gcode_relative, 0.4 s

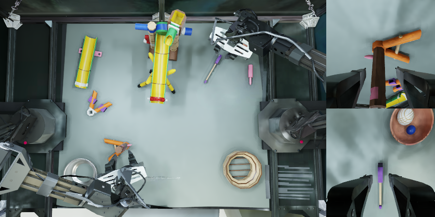R 268 -229 54, 0 0 -100, -50 -86 0, 25. L -102 137 86, 47 13 -88, -28 96 0, 42. Camera 3 -2 854, 7 0 -100, 0 -100 0

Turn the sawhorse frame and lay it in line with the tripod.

T1 G91 G1 X0.0 Y0.0 Z0.0 A0.0 B0.0 C0.0 S25.9
T2 G91 G1 X0.0 Y-0.7 Z-0.3 A0.0 B0.0 C0.0 S41.8
